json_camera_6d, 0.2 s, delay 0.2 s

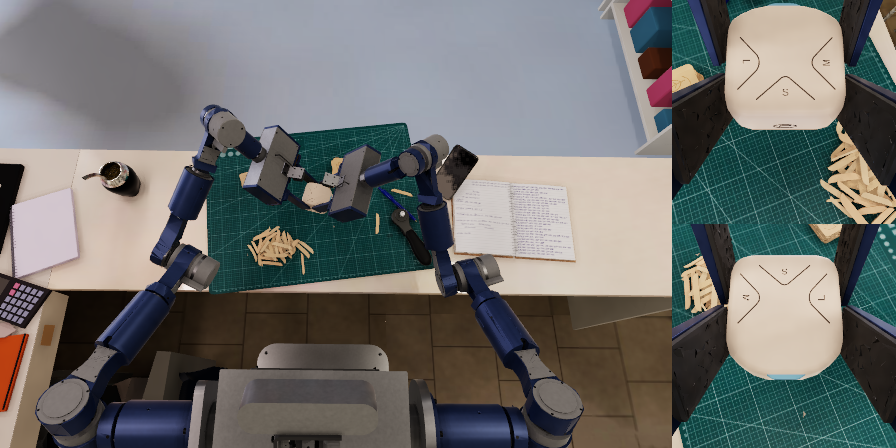R -32 -67 1052, -56 15 81, 24 -91 34, 61. L -70 -74 1060, 54 42 73, -25 91 -34, 60. Camera 1127, 2 -34 -94
{"right": {"position": [-0.032, -0.067, 1.052], "rotation": [-0.790, -0.386, -0.476, 0.242, -0.910, 0.336], "gripper": 0.061}, "left": {"position": [-0.070, -0.074, 1.060], "rotation": [0.805, -0.002, -0.593, -0.248, 0.907, -0.341], "gripper": 0.060}}

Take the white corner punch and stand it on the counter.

{"right": {"position": [-0.032, -0.067, 1.053], "rotation": [-0.790, -0.386, -0.476, 0.242, -0.910, 0.336], "gripper": 0.086}, "left": {"position": [-0.070, -0.074, 1.060], "rotation": [0.805, -0.002, -0.593, -0.249, 0.906, -0.341], "gripper": 0.045}}
